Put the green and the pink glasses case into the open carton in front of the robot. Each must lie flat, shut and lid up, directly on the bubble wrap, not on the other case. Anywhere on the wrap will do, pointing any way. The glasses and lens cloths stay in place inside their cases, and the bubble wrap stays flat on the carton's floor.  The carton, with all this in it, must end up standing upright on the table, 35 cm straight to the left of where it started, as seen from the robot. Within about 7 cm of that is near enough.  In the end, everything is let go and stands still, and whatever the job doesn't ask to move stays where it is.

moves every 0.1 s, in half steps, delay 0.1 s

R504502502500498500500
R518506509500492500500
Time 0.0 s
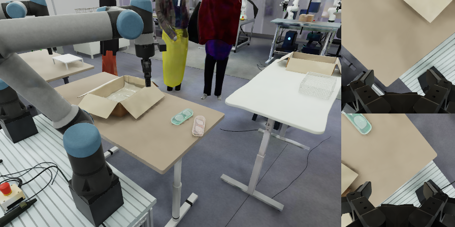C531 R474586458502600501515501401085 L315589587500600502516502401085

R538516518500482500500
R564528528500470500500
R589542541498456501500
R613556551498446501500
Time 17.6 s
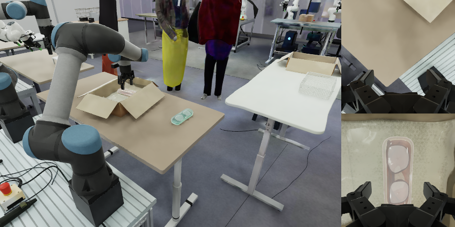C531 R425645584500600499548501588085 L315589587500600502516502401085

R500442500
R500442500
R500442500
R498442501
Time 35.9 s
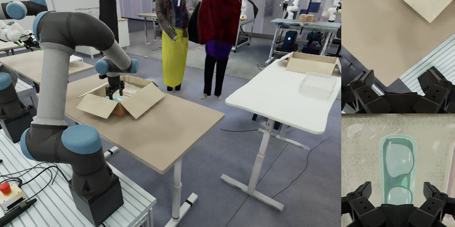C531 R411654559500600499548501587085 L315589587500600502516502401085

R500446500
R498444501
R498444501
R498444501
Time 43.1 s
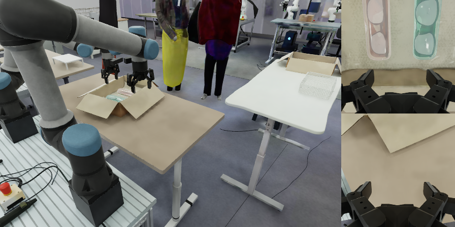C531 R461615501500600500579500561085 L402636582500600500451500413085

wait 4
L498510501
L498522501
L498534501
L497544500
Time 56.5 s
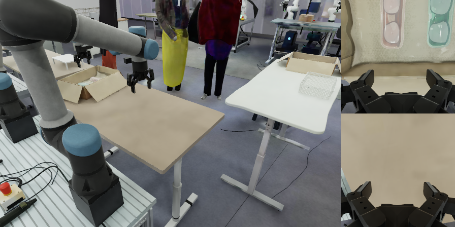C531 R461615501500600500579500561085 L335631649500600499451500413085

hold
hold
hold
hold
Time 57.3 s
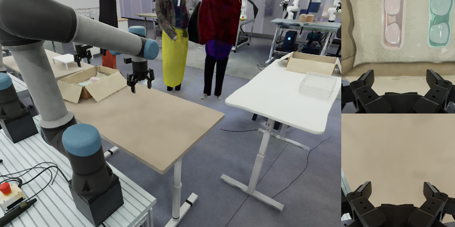C531 R461615501500600500579500561085 L335630649500600500451500413085

hold
hold
hold
hold
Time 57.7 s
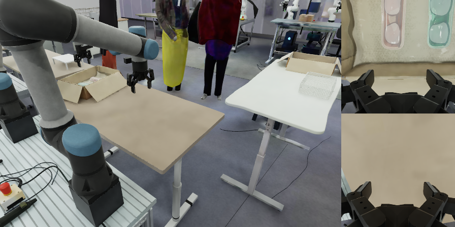C531 R461615501500600500579500561085 L335630649500600500451500413085

hold
hold
hold
hold
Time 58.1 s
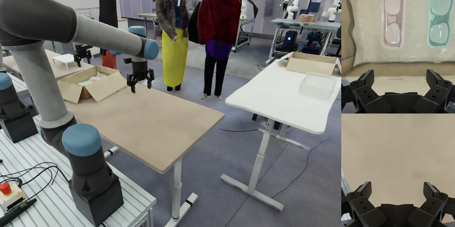C531 R461615501500600500579500561085 L335630649500600500451500413085

done
